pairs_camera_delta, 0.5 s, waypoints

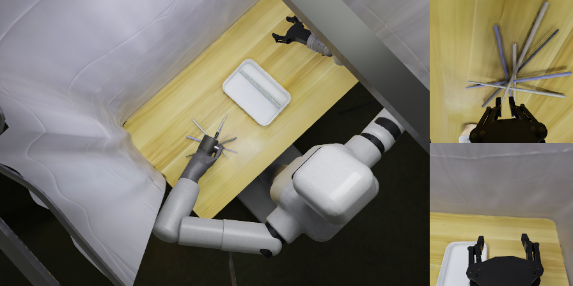R 245 -422 1145, -61 -52 60, 65 -76 1, 72. L 4 11 1385, 11 -1 99, -88 -47 9, 16. Camera 1457, 0 -4 -100

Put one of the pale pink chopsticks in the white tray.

R: rotation rx=+0.0 ry=-0.1 rz=+0.0 | L: position x=-79 y=+57 z=+8 rotation rx=+3.1 ry=-1.0 rz=+20.5 grip=+1
